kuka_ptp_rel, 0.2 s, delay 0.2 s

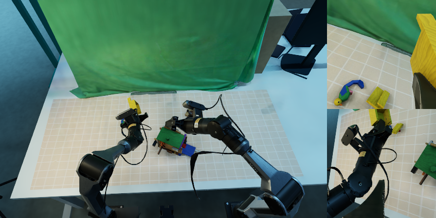R joints 37 82 -80 19 49 30, 294 -13 300, 41 60 -68, 14 -78 -61, 80. L joints -30 101 -53 -60 -37 22, 463 192 150, 92 12 -37, 25 -92 31, 3. Camera -112 33 1027, 56 0 -83, -2 -100 -2

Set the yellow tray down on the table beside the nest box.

R: PTP_REL {A1 -0.01, A2 -0.02, A3 -0.04, A4 -0.05, A5 0.07, A6 0.05}
R: GRIP(80.5)
L: PTP_REL {A1 -3.91, A2 -2.07, A3 1.68, A4 0.12, A5 -1.40, A6 -3.01}
L: GRIP(0.0)
